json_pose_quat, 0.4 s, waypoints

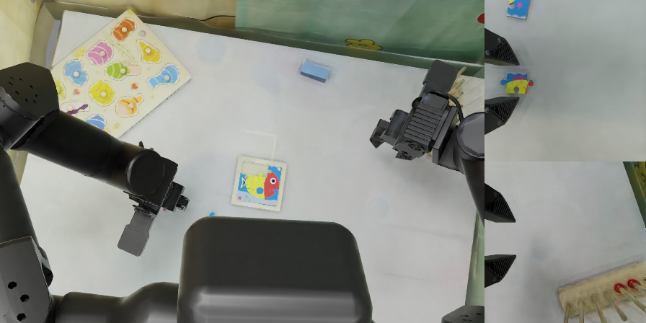R 365 -251 122, 0 0 -100, -34 -94 0, 41. L 208 192 26, 0 0 -100, 27 96 0, 40. Camera 107 19 1331, 15 2 -99, 13 -99 0
{"right": {"position": [0.365, -0.251, 0.122], "rotation": [0.001, -0.985, 0.174, 0.002], "gripper": 0.041}, "left": {"position": [0.208, 0.192, 0.026], "rotation": [0.000, 0.136, 0.991, -0.001], "gripper": 0.040}}

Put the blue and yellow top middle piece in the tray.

{"right": {"rotation": [0.000, -0.985, 0.174, 0.001], "gripper": 0.042}, "left": {"position": [0.204, 0.195, 0.020], "rotation": [-0.001, 0.137, 0.991, -0.001], "gripper": 0.042}}
